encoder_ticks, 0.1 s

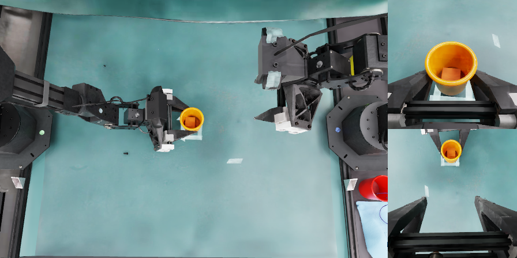R joints -4 -22 27 2 57 -2, 15 -136 255, 2 51 -86, 100 -4 0, 67. L joints 3 19 45 1 -40 -2, 21 -5 47, 4 -90 -44, -100 -5 1, 47. Camera -166 -14 783, 22 0 -97, 0 -100 0
2000,1792,2352,2069,2696,2024,67,2080,2269,2564,2056,1590,2029,47

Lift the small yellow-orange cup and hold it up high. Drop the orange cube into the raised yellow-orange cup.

2001,1802,2353,2068,2697,2026,67,2077,2300,2566,2055,1558,2033,3
